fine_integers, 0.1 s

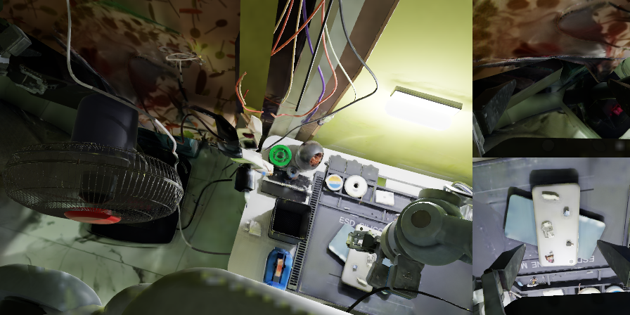R 281 -208 70, 1 0 -100, 3 100 0, 88. L 426 565 170, 50 -30 -81, -50 -87 2, 101. Camera 99 31 968, 31 11 -94, 32 -95 0
28056,-20814,6990,521,31352,54,8825,42562,56522,16998,27411,-7265,8742,10140

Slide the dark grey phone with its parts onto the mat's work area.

27894,-21103,4153,597,31390,23,8773,42562,56522,16998,27411,-7265,8742,10140
